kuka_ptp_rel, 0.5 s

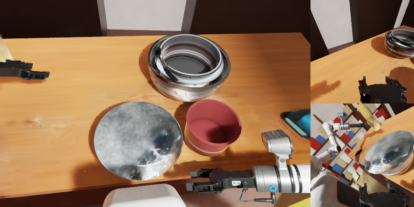R joints -2 90 -52 -120 -56 -102 181, 186 -120 159, 14 91 -39, 64 -38 -67, 61. L joints -45 -68 50 71 110 103 -153, 498 312 226, 65 -41 -64, -53 -85 0, 62. Camera 17 18 686, 61 -8 -79, -5 -100 6

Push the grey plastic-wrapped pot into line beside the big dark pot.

R: PTP_REL {A1 -2.52, A2 12.25, A3 -9.39, A4 0.83, A5 -13.49, A6 -0.57, A7 -10.67}
R: GRIP(62.0)
L: PTP_REL {A1 0.05, A2 0.01, A3 0.00, A4 0.02, A5 -0.03, A6 -0.04, A7 -0.04}
